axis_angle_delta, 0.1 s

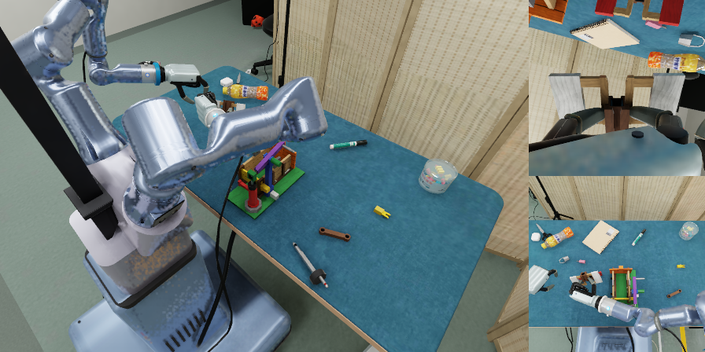R 381 129 211, 92 8 -38, -18 96 -22, 26, tips -6 72 133, -4 121 140, -12 86 85, -30 85 81, -49 91 78. L 382 278 186, 15 -33 -93, 92 -30 26, 35, tips -8 66 135, -6 124 142, 5 86 86, 23 87 81, 41 93 79. Camera -130 -521 780, 49 47 -73, 68 -73 0

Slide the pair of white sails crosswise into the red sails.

right position: -0.2 0.5 -0.5; rotation: -0.25 -0.49 0.84 0.9; gripper: 0.0; thumb: 0.0 0.0 0.0; index: 0.0 0.0 0.0; middle: 0.0 0.0 0.0
left position: 0.0 0.0 0.0; gripper: 3.9; thumb: 0.0 0.0 0.0; index: 0.0 0.0 0.0; ring: 0.0 0.0 0.0
